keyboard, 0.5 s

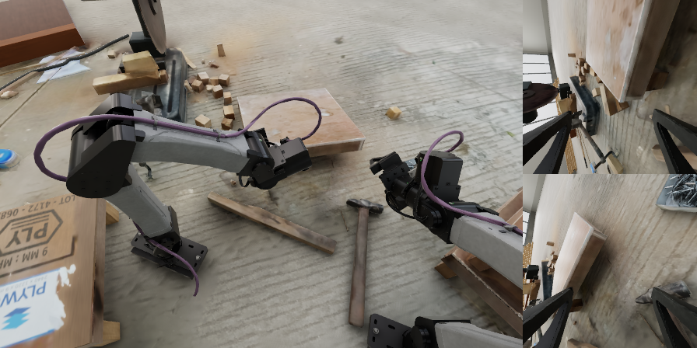R 324 545 374, -7 61 79, 58 67 -46, 90. L -11 534 443, -11 56 82, 27 81 -52, 90. Camera 701, 0 82 57, 100 -1 0

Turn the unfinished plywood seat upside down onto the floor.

R> a36 f39 w43 i7 e3 j14 L> d48 f47 s7 i10 e3 j9
